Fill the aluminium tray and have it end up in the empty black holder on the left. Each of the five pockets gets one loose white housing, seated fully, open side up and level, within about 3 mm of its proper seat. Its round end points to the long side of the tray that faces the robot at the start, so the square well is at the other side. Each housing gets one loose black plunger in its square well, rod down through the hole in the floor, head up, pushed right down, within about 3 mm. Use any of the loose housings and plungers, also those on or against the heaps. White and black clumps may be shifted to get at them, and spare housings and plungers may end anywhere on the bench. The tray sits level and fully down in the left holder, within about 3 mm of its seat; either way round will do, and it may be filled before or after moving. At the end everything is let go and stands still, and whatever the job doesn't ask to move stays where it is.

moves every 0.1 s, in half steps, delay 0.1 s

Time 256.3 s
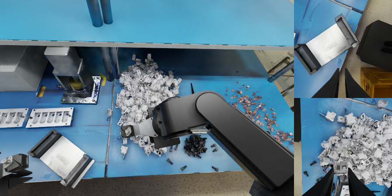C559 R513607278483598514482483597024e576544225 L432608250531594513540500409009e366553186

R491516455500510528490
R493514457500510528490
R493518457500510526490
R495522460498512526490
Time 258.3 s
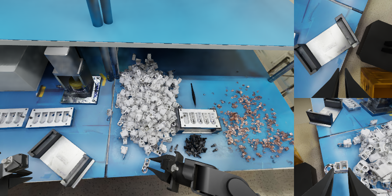C559 R511625259419552527530498595024e599573195 L432608250531594513540500409009e366553186

R492536495496502504490
R492536495
R494532496
R492534493
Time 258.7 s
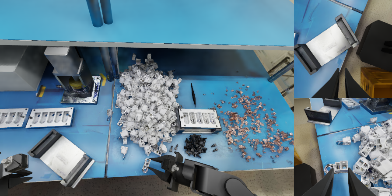C559 R511628260418551528531498595024e598575194 L432608250531594513540500409009e366553186

R492530493
R493526491
R493524491
R493524491
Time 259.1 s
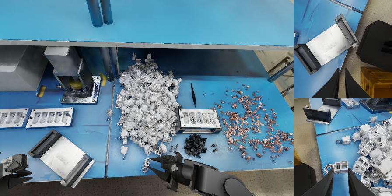C559 R511629260418551528531498595024e598576194 L432608250531594513540500409009e366553186

R493524491
R493524491
R495518492
R496510496
R498504498
